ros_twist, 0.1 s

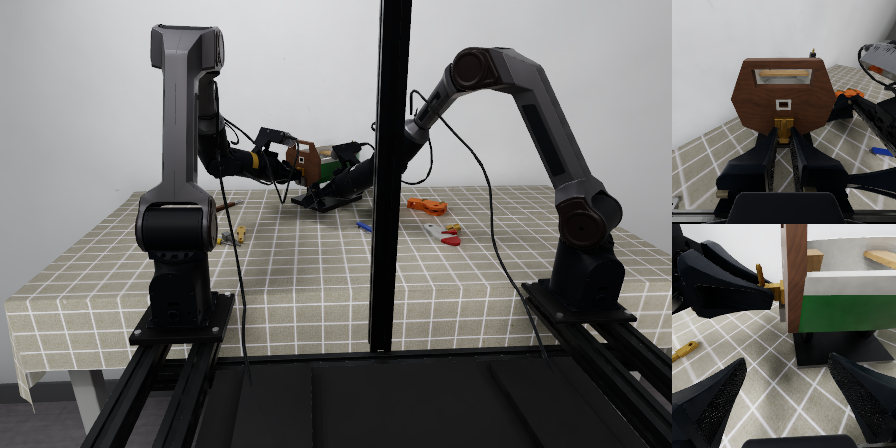R 415 77 54, 63 57 -52, 67 -74 0, 100. L 453 146 101, 64 -69 -34, -73 -68 -1, 14. Camera -560 126 375, 92 -8 -37, -8 -100 0

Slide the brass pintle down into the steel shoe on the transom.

right_twist: {linear: {x: 0.000, y: 0.000, z: 0.000}, angular: {x: 0.00, y: 0.00, z: 0.00}}
right_gripper: {position: 0.100}
left_twist: {linear: {x: 0.000, y: 0.000, z: 0.000}, angular: {x: 0.00, y: 0.00, z: 0.00}}
left_gripper: {position: 0.000}
